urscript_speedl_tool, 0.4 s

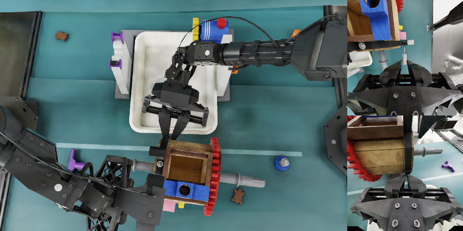R -21 712 159, -20 47 -86, -97 -1 22, 0. L -103 654 22, 26 97 -4, -18 0 -98, 13. Camera 785, -1 95 30, 100 1 0

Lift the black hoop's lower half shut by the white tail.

speedl(in_tool([0.000, 0.000, 0.000, 0.00, 0.00, 0.00]), a=5) # right
rq_move(255) # right
speedl(in_tool([0.004, 0.006, 0.002, 0.00, 0.01, -0.03]), a=5) # left
rq_move(255) # left
